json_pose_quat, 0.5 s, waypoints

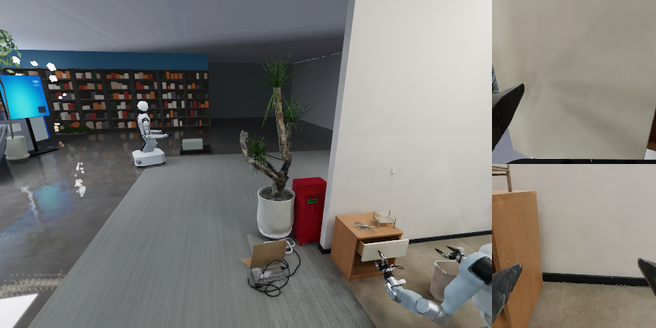R 491 -243 333, 100 -1 -4, -1 -100 7, 101. L 610 213 261, 92 -5 39, 39 -2 -92, 101. Camera -629 1500 1481, 93 -20 -32, -22 -98 0
{"right": {"position": [0.491, -0.243, 0.333], "rotation": [0.029, 0.722, 0.021, 0.691], "gripper": 0.101}, "left": {"position": [0.610, 0.213, 0.261], "rotation": [0.574, -0.379, 0.399, -0.606], "gripper": 0.101}}

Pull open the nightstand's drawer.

{"left": {"position": [0.551, 0.215, 0.262], "rotation": [0.573, -0.379, 0.398, -0.608]}}
